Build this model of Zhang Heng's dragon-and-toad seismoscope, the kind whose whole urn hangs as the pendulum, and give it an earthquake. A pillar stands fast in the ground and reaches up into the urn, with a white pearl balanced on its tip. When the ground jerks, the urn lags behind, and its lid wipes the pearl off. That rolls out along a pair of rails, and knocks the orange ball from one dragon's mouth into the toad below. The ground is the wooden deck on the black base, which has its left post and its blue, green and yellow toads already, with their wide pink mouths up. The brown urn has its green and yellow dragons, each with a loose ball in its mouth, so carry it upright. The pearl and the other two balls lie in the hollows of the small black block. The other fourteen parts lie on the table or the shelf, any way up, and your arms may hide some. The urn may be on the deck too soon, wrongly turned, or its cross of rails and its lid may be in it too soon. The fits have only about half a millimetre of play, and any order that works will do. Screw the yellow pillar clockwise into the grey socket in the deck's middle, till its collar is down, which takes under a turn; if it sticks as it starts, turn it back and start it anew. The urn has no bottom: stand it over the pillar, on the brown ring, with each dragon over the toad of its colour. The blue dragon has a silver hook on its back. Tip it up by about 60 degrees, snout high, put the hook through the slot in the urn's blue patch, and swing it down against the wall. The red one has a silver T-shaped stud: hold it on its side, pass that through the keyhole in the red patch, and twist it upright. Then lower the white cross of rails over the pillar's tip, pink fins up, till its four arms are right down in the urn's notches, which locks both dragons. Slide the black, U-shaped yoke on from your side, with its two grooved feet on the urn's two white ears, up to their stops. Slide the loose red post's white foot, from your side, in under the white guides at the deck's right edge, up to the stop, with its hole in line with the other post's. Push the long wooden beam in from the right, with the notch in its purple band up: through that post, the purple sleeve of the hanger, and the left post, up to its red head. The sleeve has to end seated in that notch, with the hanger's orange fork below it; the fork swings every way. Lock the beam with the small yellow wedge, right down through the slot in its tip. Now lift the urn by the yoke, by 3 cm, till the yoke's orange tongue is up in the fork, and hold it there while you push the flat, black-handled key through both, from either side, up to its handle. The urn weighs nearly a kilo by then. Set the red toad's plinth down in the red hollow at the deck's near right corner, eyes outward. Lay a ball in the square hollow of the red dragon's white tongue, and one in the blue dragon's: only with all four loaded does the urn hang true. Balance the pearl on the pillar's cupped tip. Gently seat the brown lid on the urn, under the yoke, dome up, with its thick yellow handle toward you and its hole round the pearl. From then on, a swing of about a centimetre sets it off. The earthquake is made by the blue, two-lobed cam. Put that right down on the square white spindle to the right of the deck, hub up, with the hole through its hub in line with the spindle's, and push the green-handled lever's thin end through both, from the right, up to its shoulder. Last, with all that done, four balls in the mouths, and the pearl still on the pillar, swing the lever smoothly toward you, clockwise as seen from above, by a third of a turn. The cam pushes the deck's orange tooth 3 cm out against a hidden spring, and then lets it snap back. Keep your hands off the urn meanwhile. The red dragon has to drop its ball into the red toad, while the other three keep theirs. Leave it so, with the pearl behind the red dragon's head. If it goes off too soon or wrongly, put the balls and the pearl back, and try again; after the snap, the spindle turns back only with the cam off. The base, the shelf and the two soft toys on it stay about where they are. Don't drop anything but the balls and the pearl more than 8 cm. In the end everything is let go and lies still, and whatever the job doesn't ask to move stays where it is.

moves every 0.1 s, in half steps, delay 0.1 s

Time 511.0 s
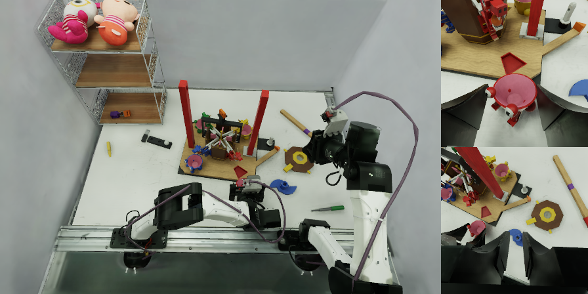C559 R577665352471557577595508530020 L530722342497523597600499504085

L495514496
L496508499
L496506501
L496506501
L496504501
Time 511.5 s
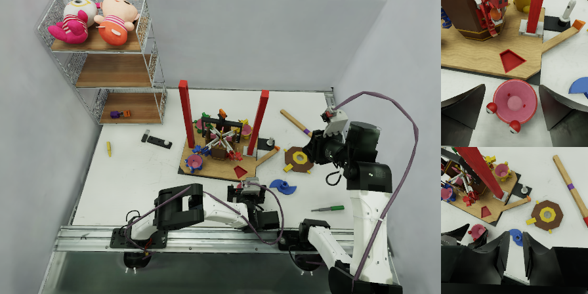C559 R577665352471557577595508530020 L530723342498523597600498503086

L496504501
hold
hold
hold
hold
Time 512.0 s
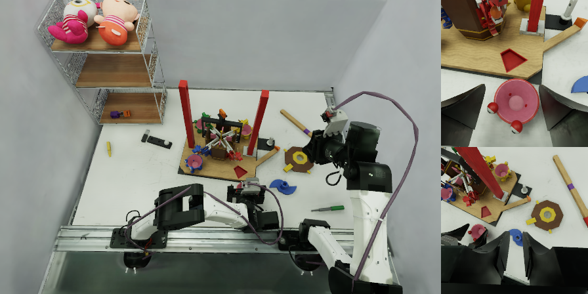C559 R577665352471557577595508530020 L530723342497523597600500503086

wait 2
L498496499
L498492499
L497480497499498502500
L495466496
L496442493
L503418490501500498500
L501390490497502497500
